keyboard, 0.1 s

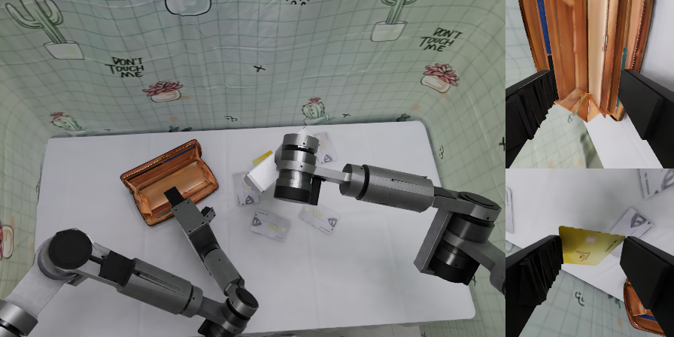R 42 734 304, -9 96 26, -77 10 -64, 55. L -170 763 234, -53 46 72, 22 89 -41, 60. Camera 832, 0 92 39, 100 0 0

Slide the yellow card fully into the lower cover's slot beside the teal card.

R> d6 r3 s7 k3 q4 x5 L> x1
